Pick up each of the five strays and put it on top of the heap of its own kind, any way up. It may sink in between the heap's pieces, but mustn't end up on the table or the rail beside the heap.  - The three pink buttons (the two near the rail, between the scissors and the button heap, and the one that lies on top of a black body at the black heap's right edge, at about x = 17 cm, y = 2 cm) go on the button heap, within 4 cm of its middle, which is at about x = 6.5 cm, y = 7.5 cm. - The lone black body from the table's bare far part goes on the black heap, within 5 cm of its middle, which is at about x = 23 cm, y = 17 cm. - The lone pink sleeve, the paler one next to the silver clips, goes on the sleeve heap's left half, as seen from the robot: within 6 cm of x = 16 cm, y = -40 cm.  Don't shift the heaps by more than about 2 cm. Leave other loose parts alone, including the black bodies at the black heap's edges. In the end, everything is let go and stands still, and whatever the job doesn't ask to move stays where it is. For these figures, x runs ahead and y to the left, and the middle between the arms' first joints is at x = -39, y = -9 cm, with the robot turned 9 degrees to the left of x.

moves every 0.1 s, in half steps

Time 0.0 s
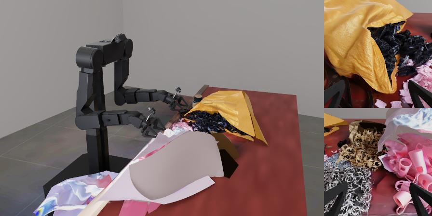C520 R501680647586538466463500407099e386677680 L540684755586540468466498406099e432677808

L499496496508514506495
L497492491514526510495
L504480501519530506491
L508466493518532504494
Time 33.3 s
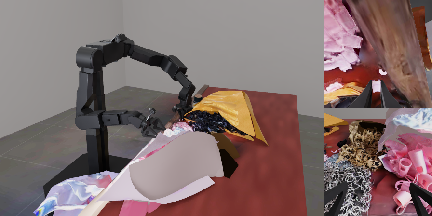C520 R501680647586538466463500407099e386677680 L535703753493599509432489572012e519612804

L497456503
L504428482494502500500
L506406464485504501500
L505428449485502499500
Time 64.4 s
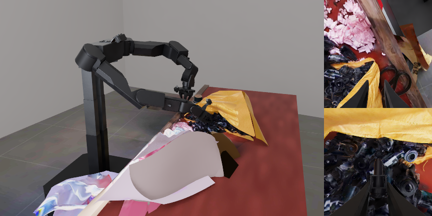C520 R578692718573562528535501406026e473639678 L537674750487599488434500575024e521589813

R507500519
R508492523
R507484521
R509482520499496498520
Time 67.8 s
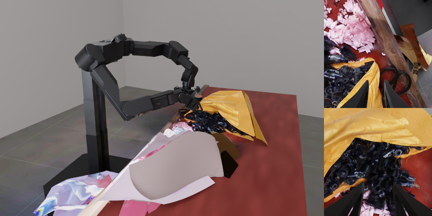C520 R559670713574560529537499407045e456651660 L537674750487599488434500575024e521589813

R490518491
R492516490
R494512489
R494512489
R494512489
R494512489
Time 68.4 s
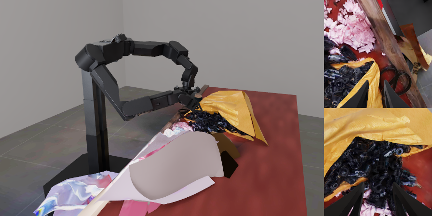C520 R559671713574561529537499407045e456651660 L537674750487599488434500575024e521589813

R494512489
R495510491
R497506497
R499502498
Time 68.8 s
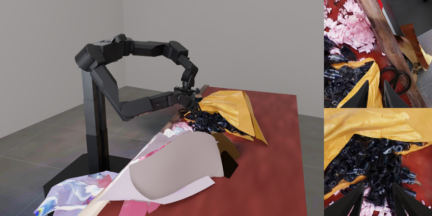C520 R558672711573562529537500407045e455651660 L537674750487599488434500575024e521589813

hold
hold
hold
hold
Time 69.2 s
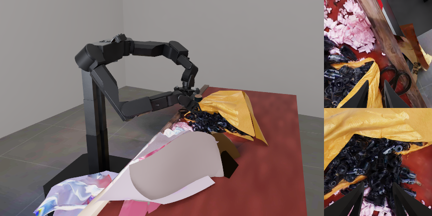C520 R558672711573562529537500407045e455651660 L537674750487599488434500575024e521589813

hold
hold
hold
hold
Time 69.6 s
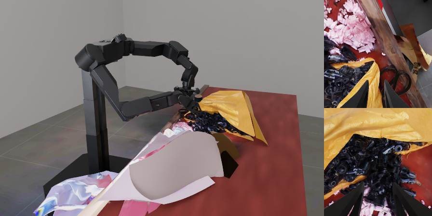C520 R558672711573562529537500407045e455651660 L537674750487599488434500575024e521589813

hold
hold
hold
hold
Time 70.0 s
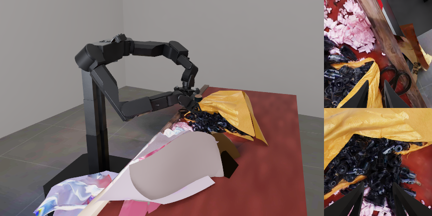C520 R558672711573561529537500407045e455651660 L537674750487599488434500575024e521589813

done
